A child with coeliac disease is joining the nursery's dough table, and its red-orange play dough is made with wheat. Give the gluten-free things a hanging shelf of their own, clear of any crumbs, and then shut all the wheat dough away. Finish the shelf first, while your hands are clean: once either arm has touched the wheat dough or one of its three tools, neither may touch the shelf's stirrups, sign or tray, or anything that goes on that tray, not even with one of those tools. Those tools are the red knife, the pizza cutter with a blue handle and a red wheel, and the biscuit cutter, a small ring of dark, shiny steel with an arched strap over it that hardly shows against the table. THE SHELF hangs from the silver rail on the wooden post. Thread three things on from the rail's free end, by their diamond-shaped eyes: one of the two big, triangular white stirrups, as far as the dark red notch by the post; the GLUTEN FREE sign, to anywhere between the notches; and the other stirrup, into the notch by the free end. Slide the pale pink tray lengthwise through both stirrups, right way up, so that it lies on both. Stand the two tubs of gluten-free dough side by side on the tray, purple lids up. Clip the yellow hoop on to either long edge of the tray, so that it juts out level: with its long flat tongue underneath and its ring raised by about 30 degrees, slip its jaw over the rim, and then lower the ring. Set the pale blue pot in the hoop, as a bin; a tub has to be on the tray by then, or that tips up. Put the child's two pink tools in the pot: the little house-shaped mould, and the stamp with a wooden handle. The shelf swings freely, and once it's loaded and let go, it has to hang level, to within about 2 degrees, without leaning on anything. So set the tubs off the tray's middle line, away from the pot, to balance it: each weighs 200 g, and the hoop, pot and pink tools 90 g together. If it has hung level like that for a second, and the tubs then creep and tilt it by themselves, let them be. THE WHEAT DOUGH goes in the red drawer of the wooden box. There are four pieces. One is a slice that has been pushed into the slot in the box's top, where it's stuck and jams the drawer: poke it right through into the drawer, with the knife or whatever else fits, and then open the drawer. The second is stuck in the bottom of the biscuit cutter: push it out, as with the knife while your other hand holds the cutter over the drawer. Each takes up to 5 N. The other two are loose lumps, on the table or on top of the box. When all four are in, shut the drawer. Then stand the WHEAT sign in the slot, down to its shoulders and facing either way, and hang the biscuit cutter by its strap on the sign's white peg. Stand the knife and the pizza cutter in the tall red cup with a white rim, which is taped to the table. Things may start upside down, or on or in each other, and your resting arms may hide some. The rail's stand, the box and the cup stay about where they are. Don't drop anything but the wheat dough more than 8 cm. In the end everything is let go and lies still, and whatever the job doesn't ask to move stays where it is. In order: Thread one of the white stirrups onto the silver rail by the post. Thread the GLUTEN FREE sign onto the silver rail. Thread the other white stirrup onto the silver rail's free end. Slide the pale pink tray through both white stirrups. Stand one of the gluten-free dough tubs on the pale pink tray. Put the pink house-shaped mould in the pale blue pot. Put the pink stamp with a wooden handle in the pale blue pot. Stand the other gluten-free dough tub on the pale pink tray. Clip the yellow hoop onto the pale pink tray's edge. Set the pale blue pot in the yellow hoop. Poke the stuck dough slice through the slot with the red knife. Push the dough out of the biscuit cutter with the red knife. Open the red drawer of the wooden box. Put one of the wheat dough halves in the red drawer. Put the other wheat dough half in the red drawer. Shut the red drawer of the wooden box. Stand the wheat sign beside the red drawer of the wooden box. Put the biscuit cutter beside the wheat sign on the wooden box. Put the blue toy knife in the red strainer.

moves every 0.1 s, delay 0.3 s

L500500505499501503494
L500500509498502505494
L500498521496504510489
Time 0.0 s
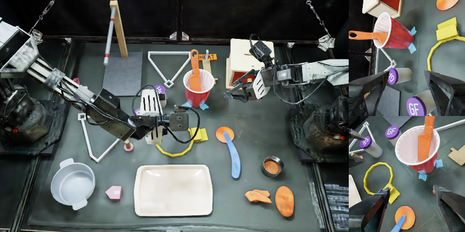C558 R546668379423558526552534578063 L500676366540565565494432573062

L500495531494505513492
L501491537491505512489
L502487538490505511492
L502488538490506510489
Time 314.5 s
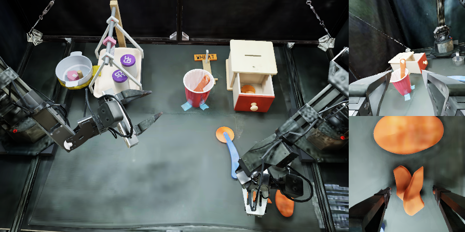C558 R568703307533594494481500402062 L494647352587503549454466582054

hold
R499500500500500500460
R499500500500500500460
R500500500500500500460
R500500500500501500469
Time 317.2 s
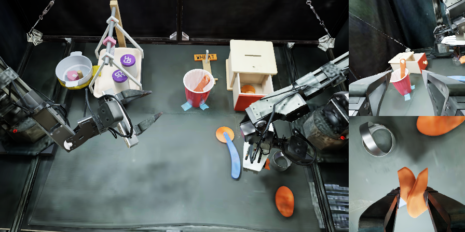C558 R567684330526596492460503408031 L494647352587503549454466582054

R501491530503509503490
R502490533503510504490
R502489540504512505490
R502492531503509504490
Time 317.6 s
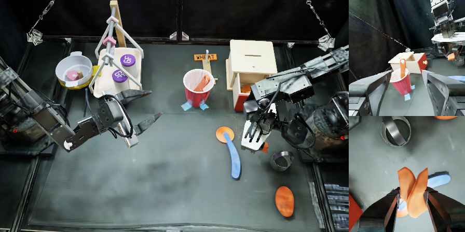C558 R567680341521597492450504414030 L494647352587503549454466582054

R502492530503509504490
R502491534503511504490
R503490541504513505490
R502493531503509504490
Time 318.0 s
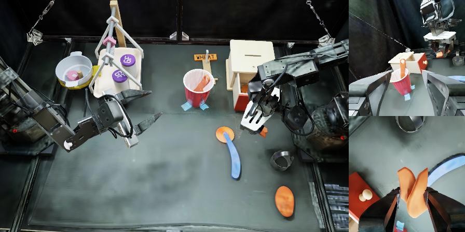C558 R567677352515599494440504420030 L494647352587503549454466582054

R503494530504508504490
R504493534504510504490
R505492541505512505490
R504494531503509504490
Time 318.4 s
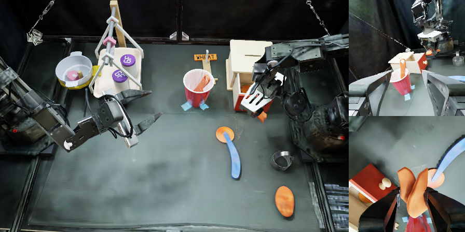C558 R568674363508600496430503429030 L494647352587503549454466582054

R504496530503508503490
R505496533504509503490
R505495537504511504490
R504495532504509504490
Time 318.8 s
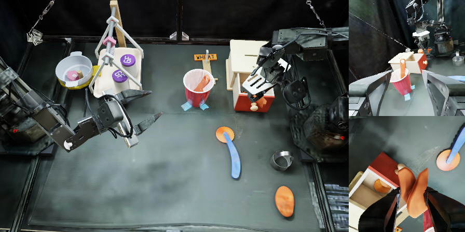C558 R569671376503600500420502439030 L494647352587503549454466582054

R503497526503507503490
R502498522503506503490
R501499519503505503490
R501499517502504503490
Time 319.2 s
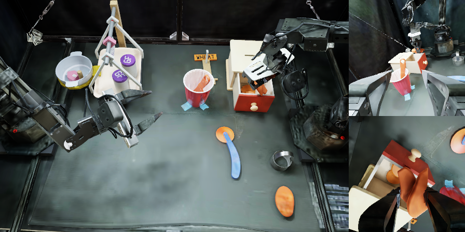C558 R571670386500600504414502449030 L494647352587503549454466582054

R501500513502503502490
R501500511501503501490
R501500511501502501490
R501500510
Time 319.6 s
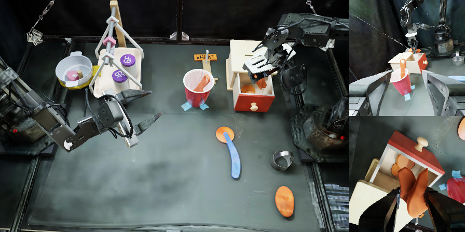C558 R572670391497600506412500453030 L494647352587503549454466582054

R500501509501502501490
R500502508
R499502506
R499502504
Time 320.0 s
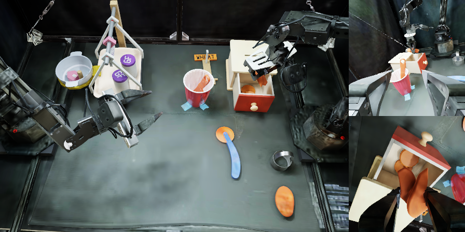C558 R573670393497600506411500454030 L494647352587503549454466582054

R499502503
R500502503
R500501503
R499501502
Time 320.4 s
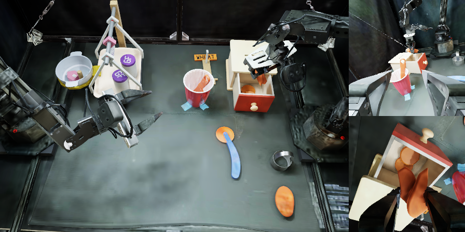C558 R573670394496600507411500455030 L494647352587503549454466582054

hold
hold
hold
hold
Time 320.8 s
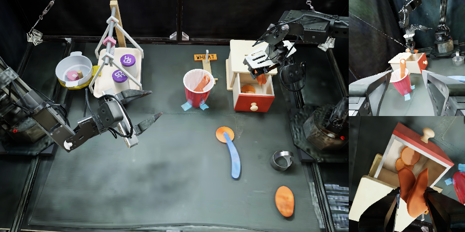C558 R573670394496600507411500455030 L494647352587503549454466582054

hold
R500504500
R500508500
R500516500500501501490
R502521499
R502520499
R502516498
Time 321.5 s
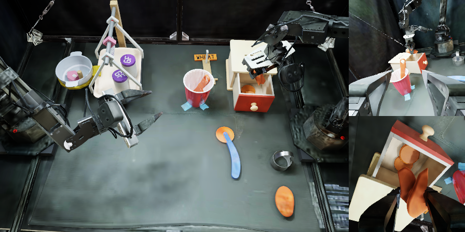C558 R572672395495600508411499455030 L494647352587503549454466582054

R503514498
R503513498
R503512497
R504512497
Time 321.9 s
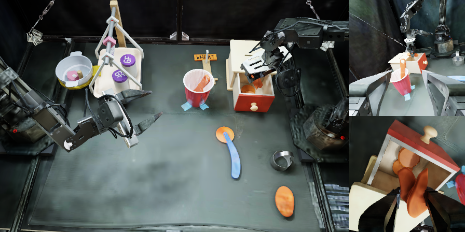C558 R571677395495600508411499455030 L494647352587503549454466582054

R504511498
R504510498
R504509498
R503506497
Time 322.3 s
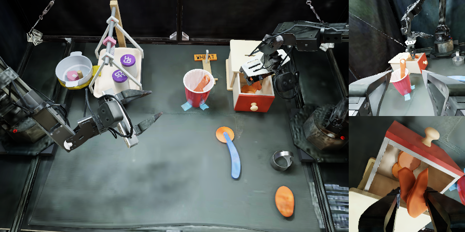C558 R572681395495600508411499455030 L494647352587503549454466582054

R503504497
R504504497
R504504497
R503503497
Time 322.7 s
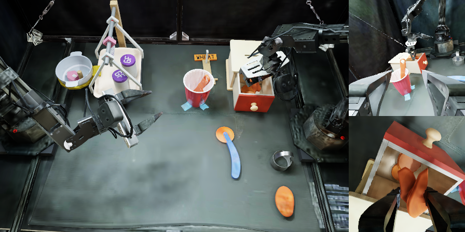C558 R571681395495600508411499455030 L494647352587503549454466582054

R503503498
R502502499
hold
hold
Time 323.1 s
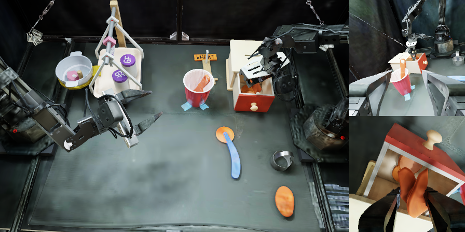C558 R572682395495600507410499456030 L494647352587503549454466582054

hold
R500500500500500500521
R500500500500500500521
R500500500500500500517
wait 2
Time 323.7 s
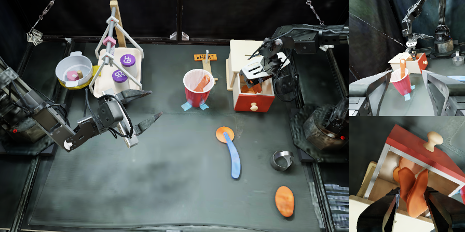C558 R572682395496600507410499456047 L494647352587503549454466582054

hold
hold
hold
hold
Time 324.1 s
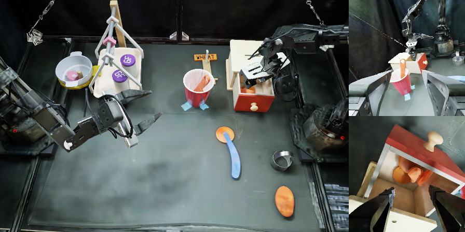C558 R572682395496600507410499456050 L494647352587503549454466582054

R500496500
R500493500
R500484500
R498475501
R496469499502501501500
R496467496
R496472482501503501500
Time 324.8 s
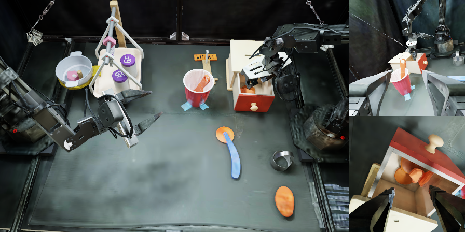C558 R574679394497600506410500456050 L494647352587503549454466582054

R496478470501505502500
R496484471501504502500
R498491468500503501506
R501497464499504500506
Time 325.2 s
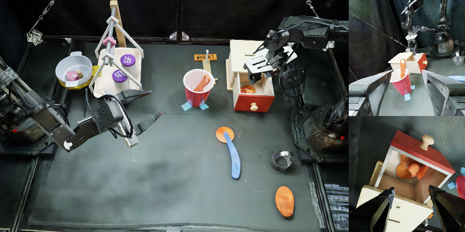C558 R574671389498600507408501462050 L494647352587503549454466582054

R502500459499505499500
R502500472
R503502473499502499500
R504505469498504500500
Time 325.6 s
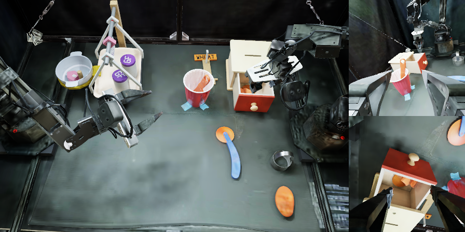C558 R573669376498600507405500469055 L494647352587503549454466582054

R504507460498504500500
R502504471
R503505471498502500506
R504506467498505499506
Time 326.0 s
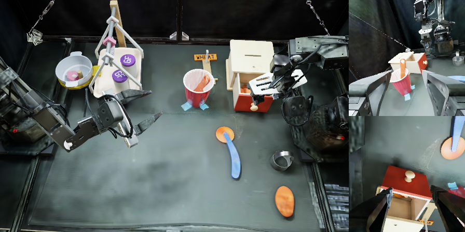C558 R574671366499600506403501475055 L494647352587503549454466582054

R505508459498505499500
R503506471
R504507472498502500500
R505508468498505500500
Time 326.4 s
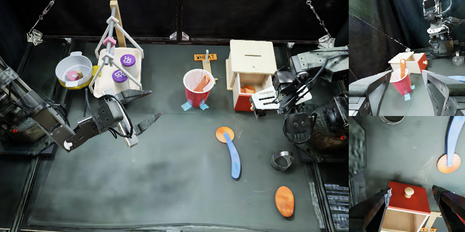C558 R576673354500600505402501481061 L494647352587503549454466582054

R506509459497504499500
R505507470
R506508471498503499500
R507509467498505500500
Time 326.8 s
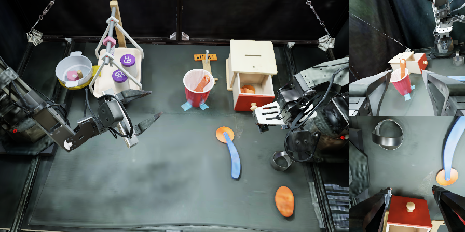C558 R577675344500600503401501487061 L494647352587503549454466582054

R508511459498504500500
R506508469498502500500
R507509469498503500500
R507510466498505500500
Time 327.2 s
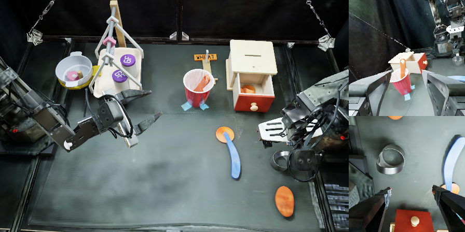C558 R579679333501600502400501493061 L494647352587503549454466582054

R509511460498505500500
R506507468498503501500
R503507469498503502500
R502507470498504502500
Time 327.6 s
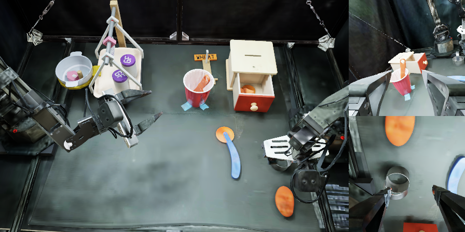C558 R583683322502600501400502500061 L494647352587503549454466582054

R502507470497503502500
R502505474498502502500
R501503477498502502500
R499501482
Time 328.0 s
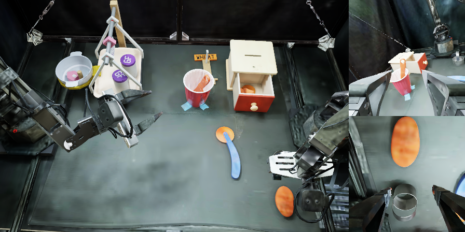C558 R585687314502600501400502505061 L494647352587503549454466582054

R499500484497501502500
R498500485497501502500
R499500486
R499500486498501501500
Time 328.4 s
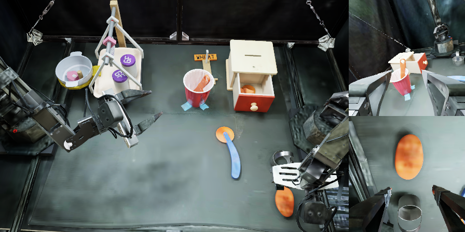C558 R586689309501600501400501508061 L494647352587503549454466582054

R499500486
R499500486
R499498488
R498496490498500502500
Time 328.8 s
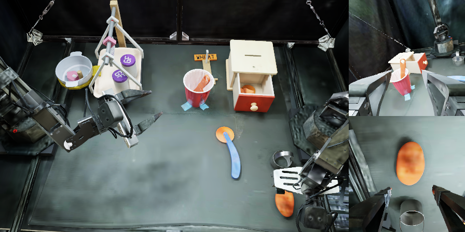C558 R587691307501600501401501510061 L494647352587503549454466582054

R497496492498500502500
R497496493
R496496493
R497496493
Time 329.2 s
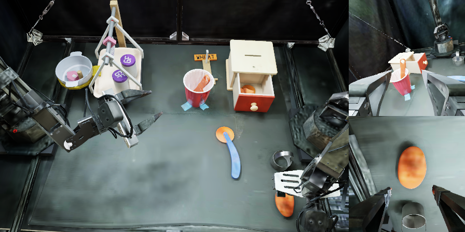C558 R587692306501600501401501511061 L494647352587503549454466582054

R498497494
R499498496
R499498498
hold
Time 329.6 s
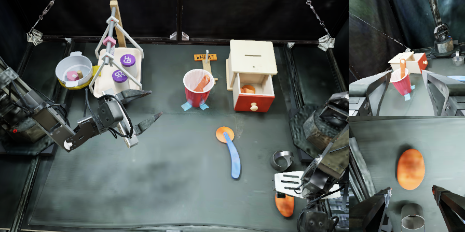C558 R587691305500600500401500510061 L494647352587503549454466582054

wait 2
R500504500499502500500
R500508499499504499500
R500515500499506498500
R501520501499507498500
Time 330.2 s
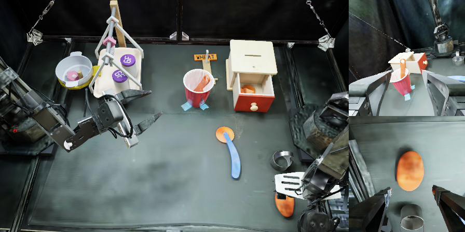C558 R586691304499600499401499510061 L494647352587503549454466582054

R501520503499507498500
R502514505500504498500
R502513506501503498500
R503512506501503498500
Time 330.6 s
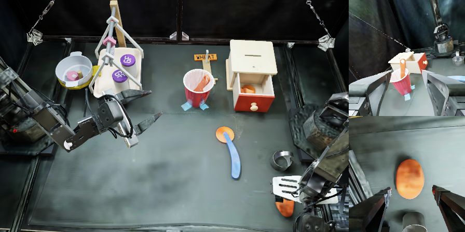C558 R586695302499600496401500517061 L494647352587503549454466582054

R503513506501503498500
R502512506500503498500
R502510506501503498500
R502510506
